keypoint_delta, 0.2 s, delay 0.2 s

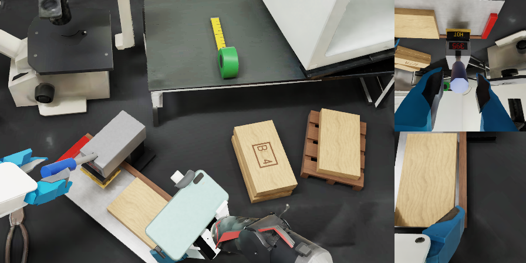R 3 871 277, -45 82 35, 62 0 78, 94. L -215 714 346, 43 67 61, -82 0 58, 40. Camera 918, 5 85 52, 100 -6 0

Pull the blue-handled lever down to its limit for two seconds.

R499506510510498517487499487 L500500500496500503503500497
